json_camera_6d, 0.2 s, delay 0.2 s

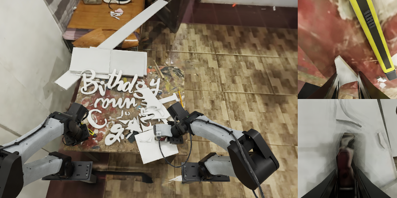R 86 189 877, -39 47 79, -7 -87 49, 28. L -320 198 874, -1 48 88, 90 -38 22, 28. Camera 883, 1 -48 -88
{"right": {"position": [0.086, 0.189, 0.877], "rotation": [-0.919, -0.139, -0.370, -0.065, -0.870, 0.488], "gripper": 0.028}, "left": {"position": [-0.320, 0.198, 0.874], "rotation": [-0.435, -0.791, 0.431, 0.900, -0.378, 0.215], "gripper": 0.028}}

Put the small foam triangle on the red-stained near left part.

{"right": {"position": [0.082, 0.190, 0.871], "rotation": [-0.902, -0.145, -0.408, -0.076, -0.875, 0.478], "gripper": 0.024}, "left": {"position": [-0.323, 0.196, 0.874], "rotation": [-0.436, -0.795, 0.421, 0.900, -0.378, 0.218], "gripper": 0.024}}
